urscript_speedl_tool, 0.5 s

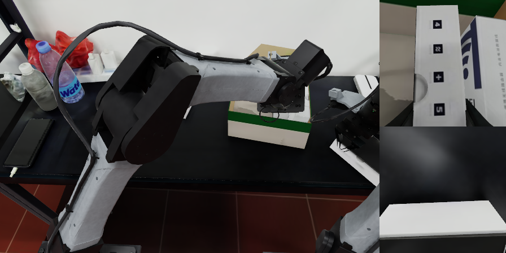R 396 527 368, -1 100 1, 86 0 52, 85. L 220 474 458, 31 74 60, 95 -22 -22, 36. Camera 555, -3 78 62, 100 3 0

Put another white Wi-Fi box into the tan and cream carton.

speedl(in_tool([0.063, -0.002, -0.178, 0.21, 0.37, 0.65]), a=5) # right
rq_move(141) # right
speedl(in_tool([0.004, 0.000, -0.005, 0.01, 0.00, 0.00]), a=5) # left
rq_move(121) # left
